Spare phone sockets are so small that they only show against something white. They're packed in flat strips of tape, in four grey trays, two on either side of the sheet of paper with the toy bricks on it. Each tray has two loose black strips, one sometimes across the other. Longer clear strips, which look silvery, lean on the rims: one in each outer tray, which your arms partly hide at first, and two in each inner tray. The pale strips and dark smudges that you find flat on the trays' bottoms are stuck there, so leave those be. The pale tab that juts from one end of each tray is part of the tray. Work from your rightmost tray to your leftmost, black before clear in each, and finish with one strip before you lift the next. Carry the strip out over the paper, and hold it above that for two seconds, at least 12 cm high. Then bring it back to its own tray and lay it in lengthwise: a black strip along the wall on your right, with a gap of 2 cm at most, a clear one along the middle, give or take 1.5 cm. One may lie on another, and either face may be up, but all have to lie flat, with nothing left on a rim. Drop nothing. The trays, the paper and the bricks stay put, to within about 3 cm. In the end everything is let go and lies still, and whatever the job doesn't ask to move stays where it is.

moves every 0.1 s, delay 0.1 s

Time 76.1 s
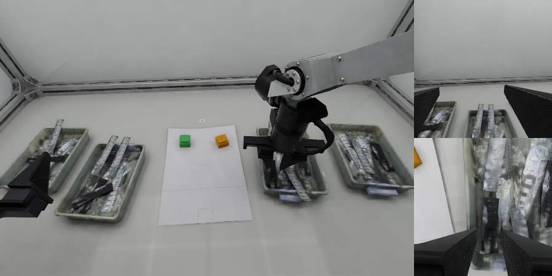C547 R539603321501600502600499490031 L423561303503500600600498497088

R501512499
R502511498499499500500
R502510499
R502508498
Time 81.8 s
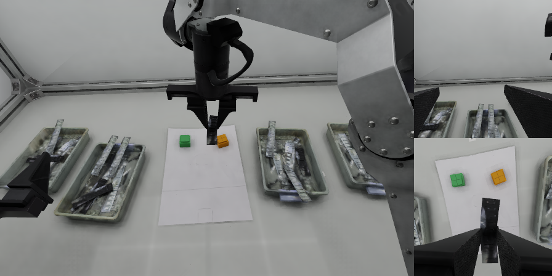C547 R501575329501600501600499491021 L423561303503500600600498497088

hold
hold
hold
hold
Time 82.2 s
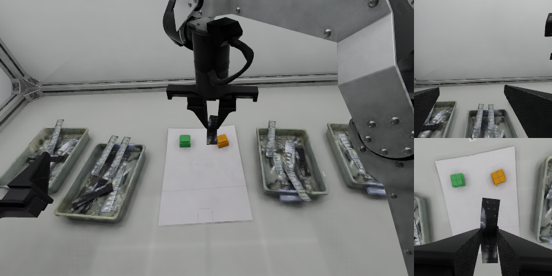C547 R501575329501600501600499491021 L423561303503500600600498497088

hold
hold
hold
hold
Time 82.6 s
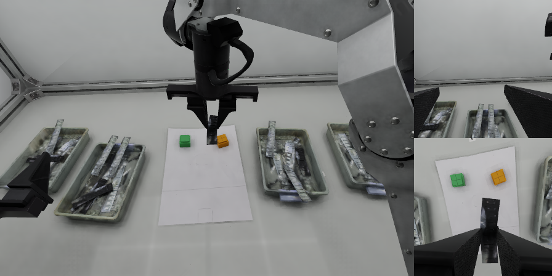C547 R501575329501600501600499491021 L423561303503500600600498497088

hold
hold
hold
hold
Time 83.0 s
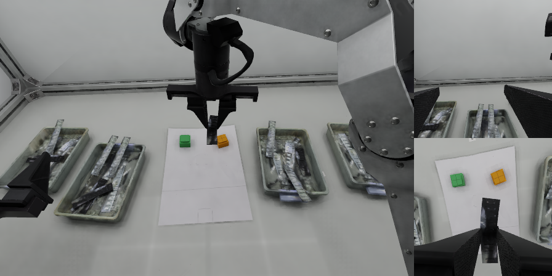C547 R501575329501600501600499491021 L423561303503500600600498497088

hold
hold
hold
hold
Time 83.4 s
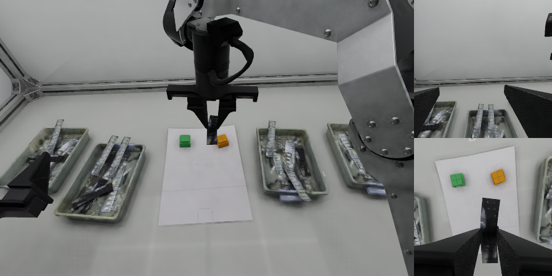C547 R501575329501600501600499491021 L423561303503500600600498497088

R513504500
R525508500
R534509501
R536508502
